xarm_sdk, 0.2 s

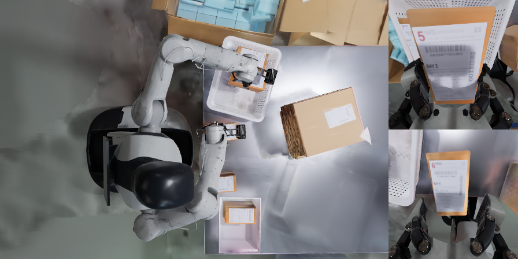R 341 132 196, 27 1 -96, 5 -100 1, 99. L 456 408 293, 19 -6 -98, -28 -96 0, 90. Camera 185 220 2000, 0 -3 -100, 100 -1 0
right.set_servo_cartesian([340.9, 131.7, 196.4, 179.7, -15.6, 3.0])
right.set_gripper_position(698)
left.set_servo_cartesian([455.5, 407.6, 292.7, 179.9, -11.7, -16.0])
left.set_gripper_position(637)

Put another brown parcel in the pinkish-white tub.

right.set_servo_cartesian([338.5, 139.1, 196.4, 179.7, -15.3, 2.9])
right.set_gripper_position(690)
left.set_servo_cartesian([457.1, 415.4, 296.7, 180.0, -12.2, -15.9])
left.set_gripper_position(357)
